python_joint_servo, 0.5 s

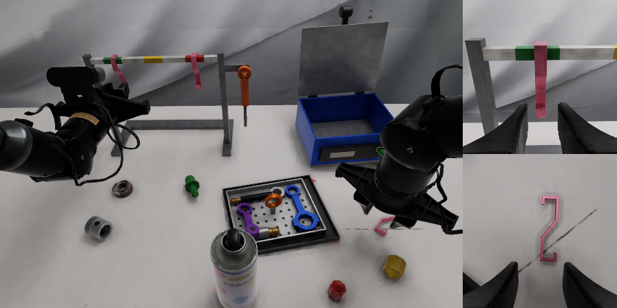R joints 22 98 -54 -22 44 78, 321 -236 57, 21 -17 -96, -65 -76 -1, 36. L joints -11 119 -58 -11 -49 6, 541 233 176, 100 -3 -8, -3 -100 0, 25. Camera 16 -12 480, 73 4 -68, 1 -100 -5
right.servo_j([0.377, 1.708, -0.938, -0.393, 0.770, 1.368])
right.gripper.move(0.036)
left.servo_j([-0.198, 2.068, -1.010, -0.184, -0.864, 0.108])
left.gripper.move(0.025)

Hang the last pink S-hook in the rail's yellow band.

right.servo_j([0.365, 1.703, -0.922, -0.388, 0.769, 1.365])
